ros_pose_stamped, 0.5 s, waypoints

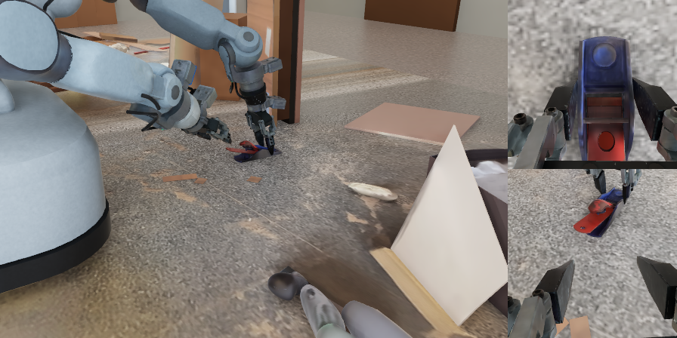R 358 -29 104, 69 40 -61, 50 -86 1, 56. L 550 44 15, 25 -1 -97, -3 -100 0, 44. Camera -177 -990 507, 51 76 -40, 83 -55 0
right_pose: {position: {x: 0.3583, y: -0.0293, z: 0.1044}, orientation: {x: -0.865, y: -0.235, z: -0.429, w: 0.113}}
right_gripper: {position: 0.0555}
left_pose: {position: {x: 0.5503, y: 0.0443, z: 0.0147}, orientation: {x: 0.992, y: -0.015, z: 0.126, w: 0.002}}
left_gripper: {position: 0.0443}

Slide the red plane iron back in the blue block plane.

right_pose: {position: {x: 0.3758, y: -0.0200, z: 0.0820}, orientation: {x: -0.865, y: -0.235, z: -0.429, w: 0.112}}
right_gripper: {position: 0.0553}
left_pose: {position: {x: 0.5314, y: 0.0566, z: 0.0274}, orientation: {x: 0.981, y: 0.146, z: 0.127, w: -0.020}}
left_gripper: {position: 0.0000}
